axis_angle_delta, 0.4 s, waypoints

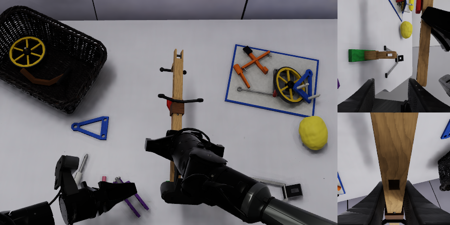R 311 0 158, 56 19 -81, 0 97 23, 18. L 212 100 129, 36 -86 -37, -2 -40 92, 35. Camera 28 14 931, 40 0 -92, 1 -100 0

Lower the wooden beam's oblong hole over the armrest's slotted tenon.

right position: -2.5 -1.9 -1.8; rotation: -0.93 0.32 0.16 11.2; gripper: 0.0
left position: 0.0 0.0 0.0; rotation: 0.17 0.74 -0.65 0.3; gripper: 3.5
